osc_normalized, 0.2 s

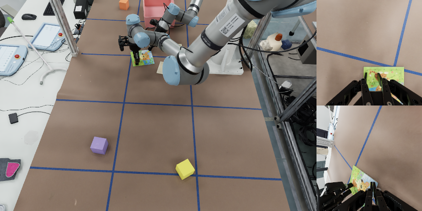R 474 -61 20, 49 31 -82, -69 -43 -58, 5. L 555 64 18, 0 0 -100, 25 -97 0, 39. Camera 397 1098 1017, 0 -57 -82, -100 -3 2

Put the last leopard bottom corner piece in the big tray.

[0.000, 0.000, -0.002, 0.000, 0.000, 0.000, 0.88, 0.001, -0.002, 0.002, 0.000, 0.000, 0.000, 0.35]
